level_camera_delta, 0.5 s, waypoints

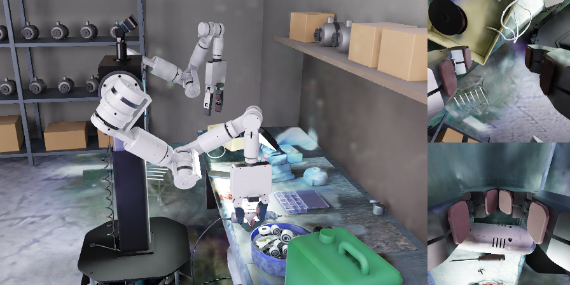R 146 908 1478, 1 100 0, -99 1 -16, 14. L -5 655 2290, -7 100 -4, -54 -7 -84, 102. Camera 914, 0 34 94, 100 0 0

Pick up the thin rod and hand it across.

R485500495500501500499 L500500500500500500500
